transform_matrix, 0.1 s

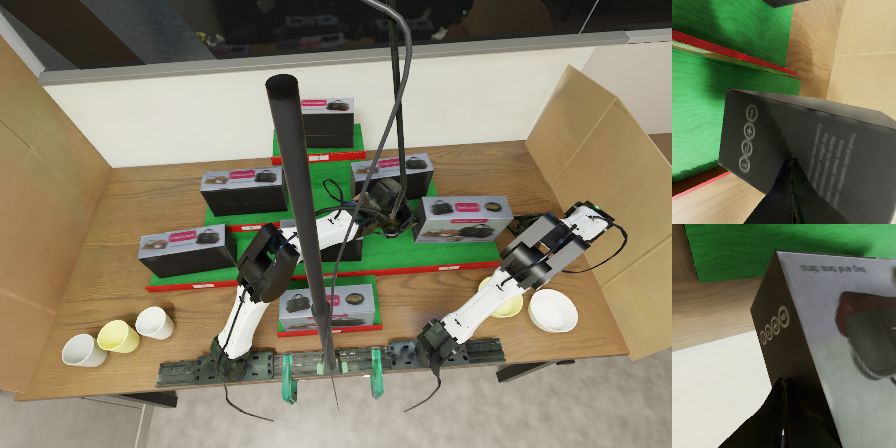R 322 -516 144, 69 53 -49, -39 84 36, 0. L 331 -258 165, 27 -77 -58, 16 -56 81, 0. Camera -188 -26 972, 54 -1 -84, -6 -100 -3
right matrix: -0.607 -0.394 0.691 0.322 0.059 0.844 0.533 -0.516 -0.793 0.364 -0.489 0.144; gripper: 0.000
left matrix: 0.951 0.157 0.267 0.331 0.308 -0.562 -0.768 -0.258 0.030 0.812 -0.583 0.165; gripper: 0.000

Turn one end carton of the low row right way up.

right matrix: -0.603 -0.447 0.661 0.343 0.070 0.795 0.602 -0.490 -0.795 0.409 -0.449 0.117
left matrix: 0.957 0.115 0.267 0.314 0.285 -0.544 -0.789 -0.286 0.055 0.831 -0.553 0.147
